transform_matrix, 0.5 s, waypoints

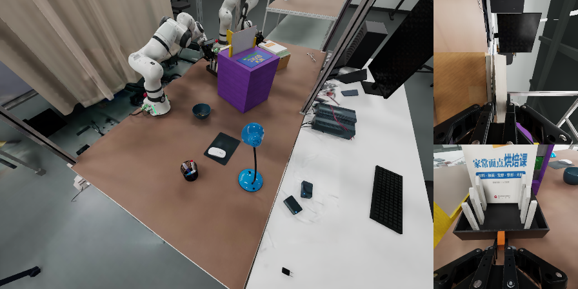R 75 149 104, 66 -27 -70, -38 -92 0, 15. L 399 656 155, 92 -40 2, -2 1 100, 20. Camera 856 -1144 861, -29 51 -81, 87 49 -1
right matrix: 0.644 -0.382 0.663 0.075 -0.265 -0.924 -0.274 0.149 0.718 0.001 -0.696 0.104; gripper: 0.015
left matrix: 0.400 -0.021 0.916 0.399 0.917 0.009 -0.400 0.656 0.000 1.000 0.023 0.155; gripper: 0.020

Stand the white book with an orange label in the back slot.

right matrix: 0.657 -0.366 0.659 0.075 -0.256 -0.930 -0.262 0.152 0.709 0.004 -0.705 0.103; gripper: 0.000
left matrix: 0.405 -0.003 0.914 0.402 0.914 0.004 -0.405 0.656 -0.003 1.000 0.005 0.155; gripper: 0.000
